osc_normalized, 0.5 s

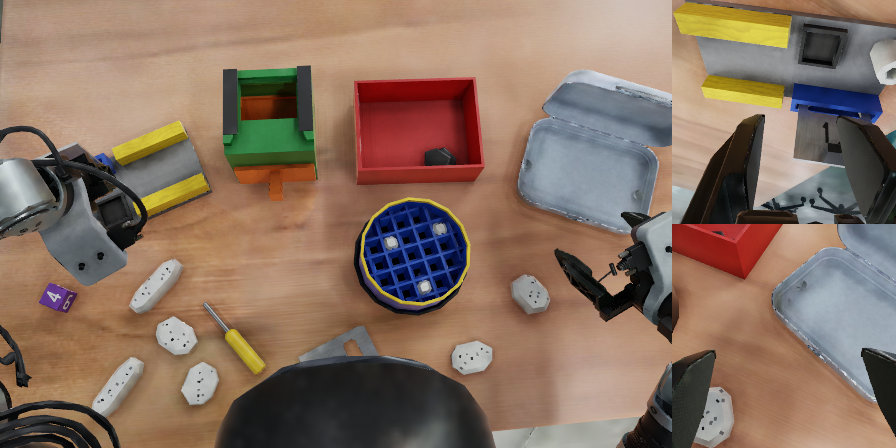R 239 -270 92, 72 34 -60, 42 -91 -2, 82. L 314 272 104, 34 5 -94, -43 89 -11, 42. Camera 113 16 689, 25 -1 -97, -4 -100 0

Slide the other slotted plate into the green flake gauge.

[0.000, 0.000, 0.000, 0.000, 0.000, 0.000, -1.00, -0.068, -0.139, -0.036, -0.128, 0.061, 0.021, -0.03]
